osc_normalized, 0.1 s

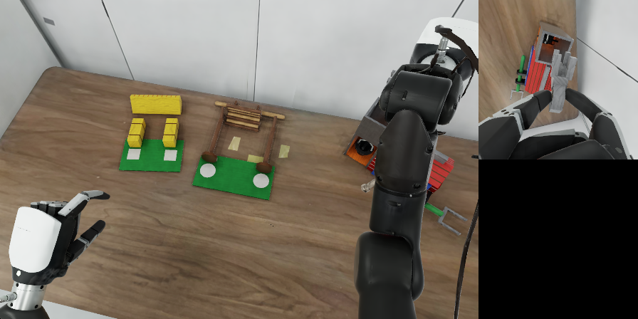R 644 -257 291, 14 -22 -96, 98 -12 17, 13, tips -7 138 176, -4 172 170, -12 129 110, -34 125 105, -51 127 109. L 327 247 165, 64 -48 -60, 64 -11 76, 47, tips 55 122 171, 51 190 164, 41 132 105, 62 129 97, 78 128 96. Camera 169 -42 764, 46 10 -88, 22 -98 0

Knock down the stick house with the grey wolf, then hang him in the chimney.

[0.003, -0.022, -0.013, 0.073, 0.032, -0.032, 1.00, 0.000, 0.000, 0.000, 0.000, 0.000, 0.000, 0.000, 0.000, 0.000, 0.000, 0.000, 0.000, 0.000, 0.000, 0.000, 0.000, 0.000, 0.000, 0.000, 0.000, 0.000, 0.03, 0.000, 0.000, 0.000, 0.000, 0.000, 0.000, 0.000, 0.000, 0.000, 0.000, 0.000, 0.000, 0.000, 0.000, 0.000]
